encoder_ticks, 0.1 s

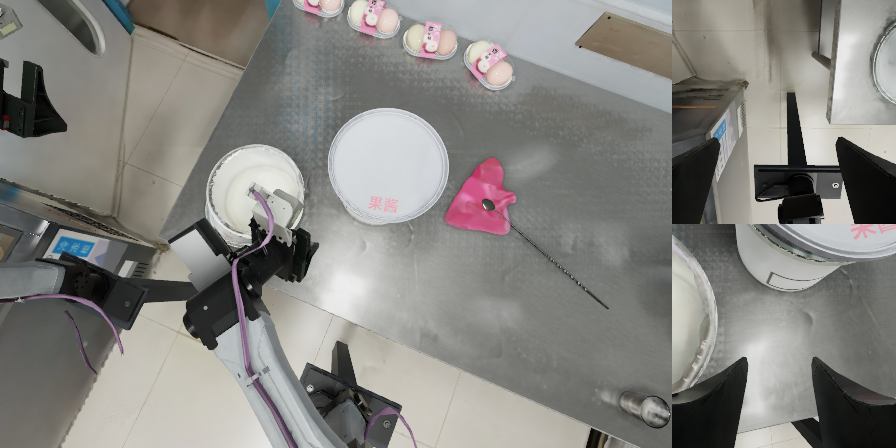R joints 59 90 79 -59 53 49, 269 -102 204, 79 -24 -57, -12 -96 24, 47. L joints 11 85 109 -86 4 10, 275 357 307, 47 1 -88, 1 -100 -1, 87. Camera 208 -192 824, 17 7 -98, 40 -92 0
2714,3075,2950,1374,2654,2602,47,2172,3015,3291,1064,2098,2157,87

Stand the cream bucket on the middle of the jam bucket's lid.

2703,3151,3057,1291,2583,2783,48,2172,3015,3291,1064,2098,2157,87
